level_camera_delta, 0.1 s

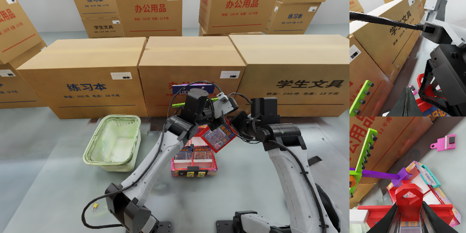R 239 476 397, -11 68 73, 68 58 -44, 26. L 194 410 401, 86 27 44, 35 33 -88, 0. Camera 822, -2 73 68, 100 2 0

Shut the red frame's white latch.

R500500500500500500488 L501502505502504501500
